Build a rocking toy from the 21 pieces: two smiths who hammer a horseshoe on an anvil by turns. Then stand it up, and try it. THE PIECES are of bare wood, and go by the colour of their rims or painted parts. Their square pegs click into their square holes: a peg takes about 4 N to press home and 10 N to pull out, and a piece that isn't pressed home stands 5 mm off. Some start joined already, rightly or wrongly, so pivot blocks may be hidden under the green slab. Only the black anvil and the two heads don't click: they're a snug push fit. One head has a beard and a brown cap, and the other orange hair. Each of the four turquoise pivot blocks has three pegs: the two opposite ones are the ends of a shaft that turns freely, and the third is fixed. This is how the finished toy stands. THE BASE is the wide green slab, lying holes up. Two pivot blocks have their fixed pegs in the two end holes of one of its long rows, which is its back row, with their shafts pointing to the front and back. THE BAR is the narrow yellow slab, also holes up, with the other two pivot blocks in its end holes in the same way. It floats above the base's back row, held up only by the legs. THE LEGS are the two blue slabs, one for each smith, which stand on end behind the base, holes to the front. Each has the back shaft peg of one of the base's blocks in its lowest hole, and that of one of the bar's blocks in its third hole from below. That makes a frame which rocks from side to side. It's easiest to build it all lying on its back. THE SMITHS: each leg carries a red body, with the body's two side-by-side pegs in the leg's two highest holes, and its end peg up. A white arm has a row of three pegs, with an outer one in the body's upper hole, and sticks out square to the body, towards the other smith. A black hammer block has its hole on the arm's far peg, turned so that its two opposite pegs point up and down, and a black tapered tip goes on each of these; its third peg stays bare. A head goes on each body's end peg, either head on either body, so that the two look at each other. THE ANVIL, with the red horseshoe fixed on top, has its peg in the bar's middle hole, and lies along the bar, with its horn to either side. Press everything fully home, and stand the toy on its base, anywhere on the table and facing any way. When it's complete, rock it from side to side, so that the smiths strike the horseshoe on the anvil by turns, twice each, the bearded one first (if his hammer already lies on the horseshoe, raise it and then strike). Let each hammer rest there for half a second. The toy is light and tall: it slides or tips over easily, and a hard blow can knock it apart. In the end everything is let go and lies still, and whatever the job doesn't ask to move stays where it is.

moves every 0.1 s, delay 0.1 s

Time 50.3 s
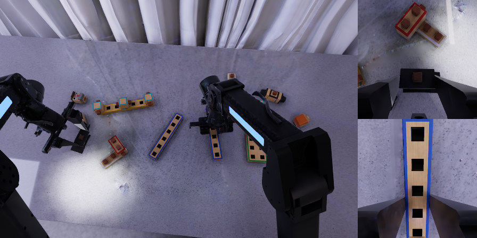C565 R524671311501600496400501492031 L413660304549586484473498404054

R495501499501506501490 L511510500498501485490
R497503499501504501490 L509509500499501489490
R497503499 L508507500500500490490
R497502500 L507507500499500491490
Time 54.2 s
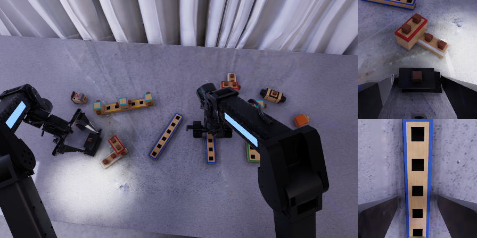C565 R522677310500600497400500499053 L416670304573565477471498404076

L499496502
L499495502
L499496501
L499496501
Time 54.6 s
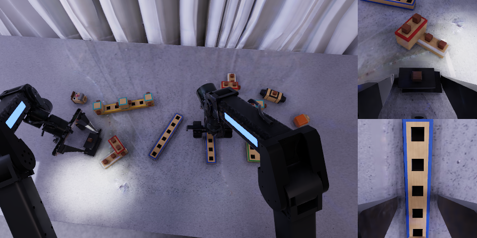C565 R522677310500600497400500499053 L416670304573565477471499404076

L500497501
L500497501
hold
hold
hold
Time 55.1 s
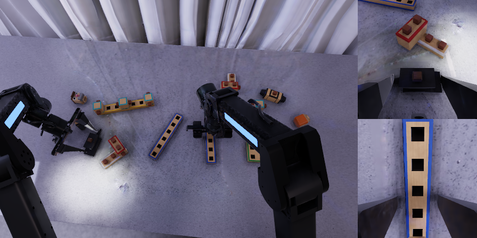C565 R522677310500600497400500499053 L416669304573565478472499404076

hold
R500492500 L500493501502500506500
R501483500 L499486501503500512500
R500472501 L497478503505500518500
R500467501 L497475502505500520500
R505478509503500500531 L506479503505507514484
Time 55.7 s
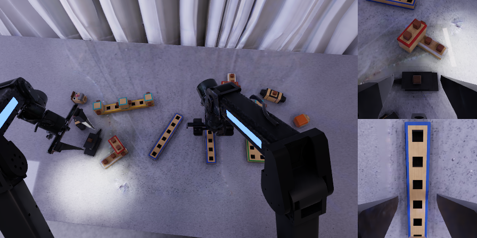C565 R522669311500600498400500499053 L416660304560578482471500404076

R510490516505501500531 L515485503505514508484
R513498523507501499518 L521491501504518504490
R513498527509501499500 L523490501504520503500
R512499527509500499500 L522491502505521503500
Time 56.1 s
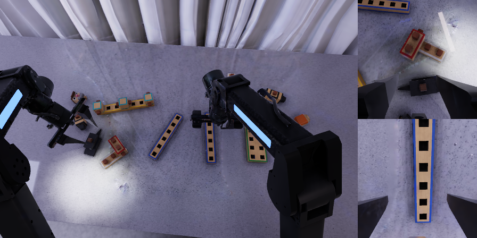C565 R525666316499600504400499500083 L422655305552582477456503410061

R512500526508500498500 L521493502505521503500
R513500526508500498500 L521496502505521503500
R513500526509500499500 L521497502506520503500
R513499527509501499500 L521498502506520503500
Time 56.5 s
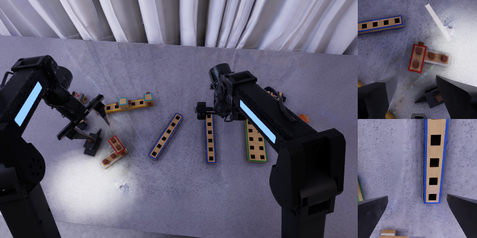C565 R530665326500599515400500501083 L433651306543585469432508427061

R512499528509501499500 L520499503506520503500
R512500527509501498500 L521501503506521503500
R512500527509500498500 L521503503505521503500
R512499527509500499500 L521504504506521503500
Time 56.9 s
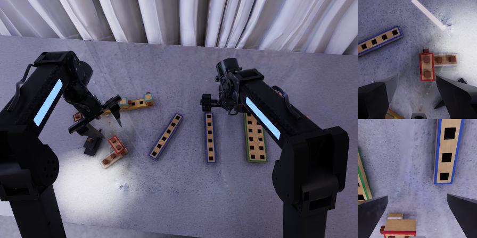C565 R535665336501597525400501502083 L442650307532588466415511448061

R513499527509501499500 L521506504505520503500
R513499528509501499500 L521508504505520503500
R512499528509501499500 L521508505506520503500
R512499527509501499500 L521509505506520503500
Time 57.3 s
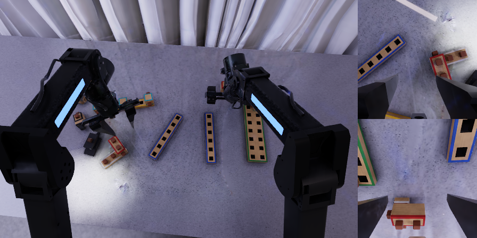C565 R539665345502594535400501504083 L452651308521591465405511471061

R512498527509501498500 L521510506506521503500
R513498528509501498500 L521511507506521503500
R513499528510500499500 L522512507506520503500
R509500518506500499500 L522514507506520503500
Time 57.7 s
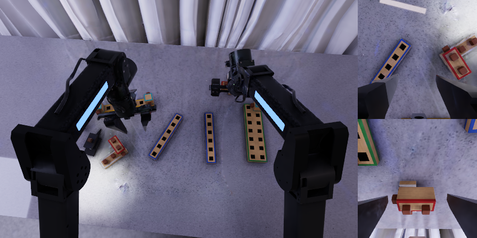C565 R544664354503589545400501505083 L461653308510594467400510497061

R504500509503500499500 L522515507506520503500
R499500504 L522517507506521502500
R499500502 L522518507506521502500
R499501502 L521519507506519502500
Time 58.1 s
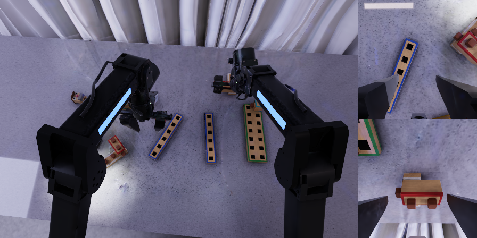C565 R545664356504588547400501505083 L471657309500596471403507524061

R500501502 L518518507506517502500
R500501502 L514516507505513502500
L511515506504511502500
L509514506503509501500
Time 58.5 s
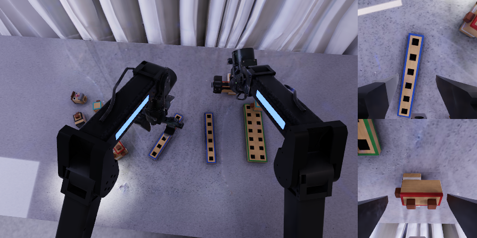C565 R545664356504588547400502505083 L477662310493597476409504541061

L508512506503507501500
L506511505503506501500
L506510505503505501500
L506510505502505501500
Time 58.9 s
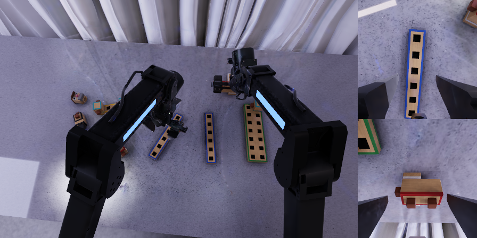C565 R545664356504588547400502505083 L480664310491597479412502547061

L506511505502505501500
L505509504502505501500
L503507504502503500500
L501506504
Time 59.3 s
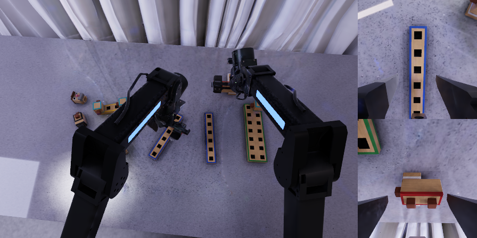C565 R545664356504588547400502505083 L481665310490597480414501552061

L500505503
L501504503
L501504504
L500503503
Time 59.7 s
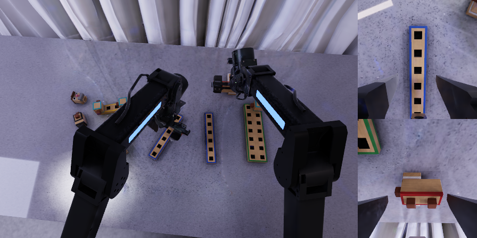C565 R545664356504588547400502505083 L481666310490598481415501552061

L500502502
hold
hold
hold
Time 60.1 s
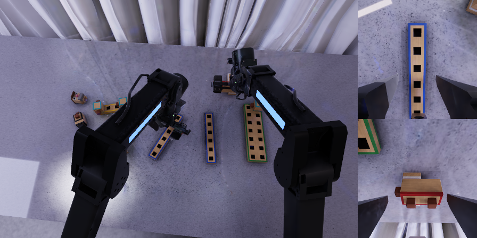C565 R545664356504588547400502505083 L481667311490598481415501552061

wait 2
R500504503 L499505498
R499509506 L498509495
R500512506 L499511496
R500511505 L500507500
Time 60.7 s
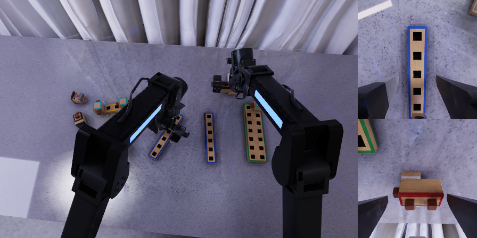C565 R545667358504588547400502505083 L480671309489597479415501552061

R501508505 L501505501
R501506505 L501504501
R501504503 L501501501
R502505502 L501502501
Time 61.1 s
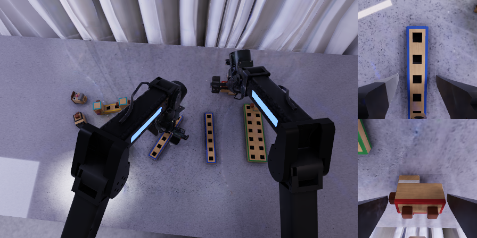C565 R544669360504588547400502505083 L480673309489598481415501552061

R502506503 L500504499
R502505503 L500503500
R502503502 L501501500
R502502501501500501478 L501499501501500500460
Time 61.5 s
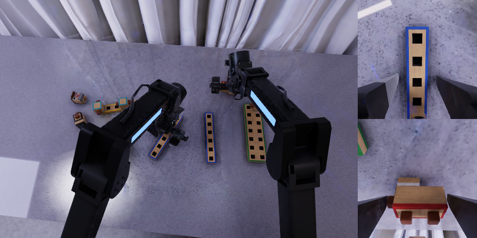C565 R544671361504588547400502505083 L480675309489598481415501552061

R502502501500500501478 L501499500500500500460
R501501500500500501487 L501499500500500500472
R501501499499500500488 L501499499500500500487
R501501499499500500488 L500500499500500500487
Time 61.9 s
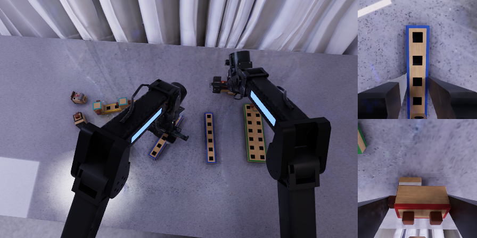C565 R545671361504588548400502505074 L480675309489598481415501552031

R501501499 L500500499500500500488
R501501499
R501501499
hold
hold
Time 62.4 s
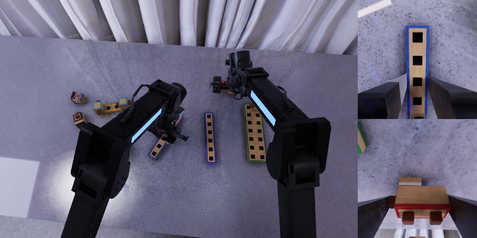C565 R545671361504588548400502505074 L480675309489598481415501552031

hold
hold
R500494500 L500494500
R500488500 L500488500
R500481501 L500480500
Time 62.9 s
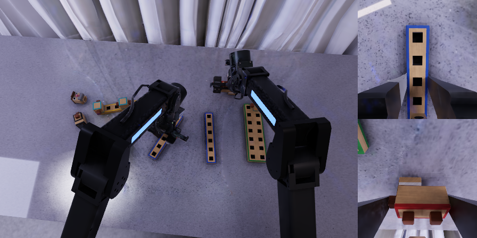C565 R545671360504589546400502505074 L480674309489598481415501552031

R499474503 L500475501
R496471498502507500490 L497483500500495500490
R494471493503514500490 L494492498499490500490
R492477490503519500490 L492498497499486500490
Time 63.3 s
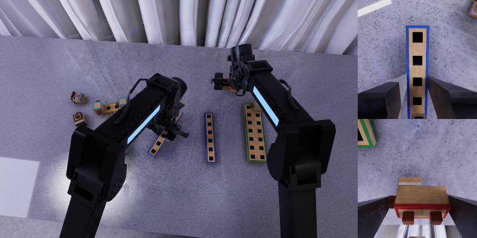C565 R545663359508589545401503512074 L479669309490598481413500549031

R491484489502521501490 L492498498500484500490
R493490488501521500490 L495497499501484499490
R495491488502522500490 L496497500501485499490
R494491489503522500490 L495498500501485499490
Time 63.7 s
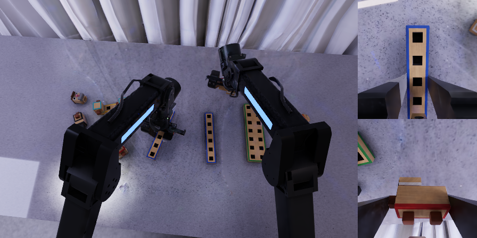C565 R541661354519589541407503536074 L476669308493598479405500532031

R494493489503522500490 L494498500501484500490
R495496489503521499490 L494497501501484500490
R495503488502521499490 L494497501501485500490
R497510490501517499490 L496501501500488499490
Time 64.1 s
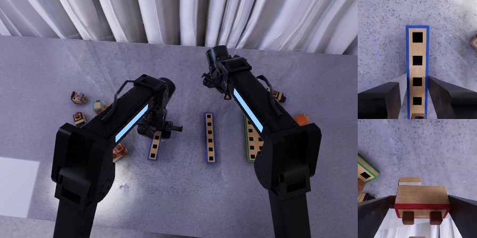C565 R539661349529588537418503558074 L474668307496598479401499514031

R498510493501513499490 L497504501500492499490
R500508497502509499490 L499504501501494499490
R500505498502507498490 L499504500501496500490
R500504498502506498490 L499502502501496500490
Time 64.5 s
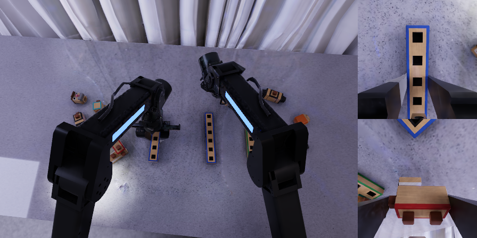C565 R538666347533589533426503567074 L473671307498598478400499506031

R500503499501504498490 L499500502
R501502500501502498490 L499502502
R501503500 L500505502
R501504501502501498490 L500506502
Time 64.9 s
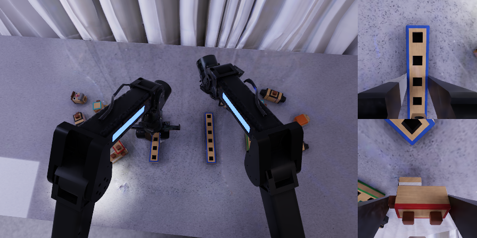C565 R537668346534589531428503569074 L473671307499598479400500505031

R501502502502501498490 L499505501
R501499502 L499504500
R501497501 L499502500
R501496502 L499502500
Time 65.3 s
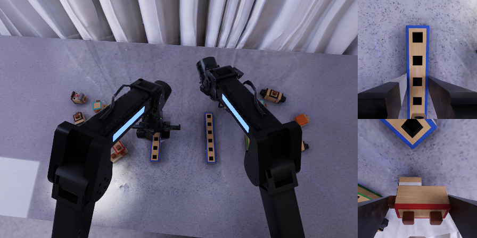C565 R537669346534589531428503569074 L473672307499598479400500505031

R501497501 L499502500
R501496501 L499502500
R500497501
R500496501
R500497501
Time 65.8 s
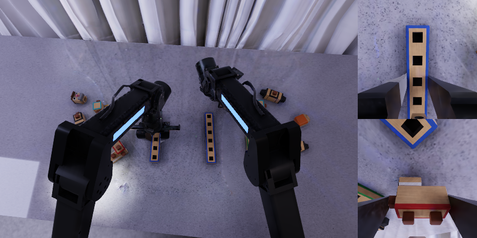C565 R538669346536588532428504570074 L473673307499598479400500504031

R500498501
R500498501
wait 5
R499502500 L501503500
R499505500500501501490 L501506500499500499490
R498506500 L501505500
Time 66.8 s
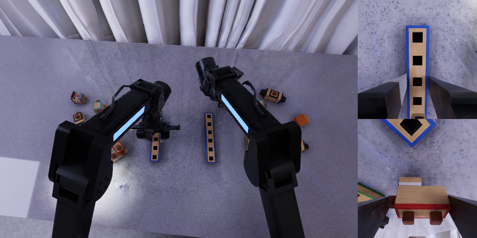C565 R538669346536587533429503570074 L473674308499598479400500504031

R499508499 L501504499
R499510499 L501504500
R499509498 L500503500
R499508498 L500502499
